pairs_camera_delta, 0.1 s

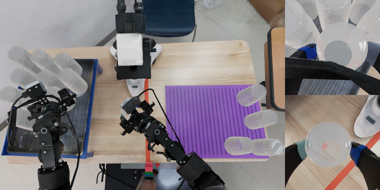R -55 62 746, -48 -29 83, 71 -68 18, 60. L -324 1 670, -33 -43 84, 88 -47 10, 67. Camera 868, -5 -29 -96

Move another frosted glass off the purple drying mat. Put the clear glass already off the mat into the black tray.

R: position x=+3 y=+7 z=+14 rotation rx=-1.0 ry=+0.6 rz=+0.0 grip=-14 | L: position x=+2 y=+5 z=+13 rotation rx=-0.8 ry=+0.3 rz=+0.5 grip=-16
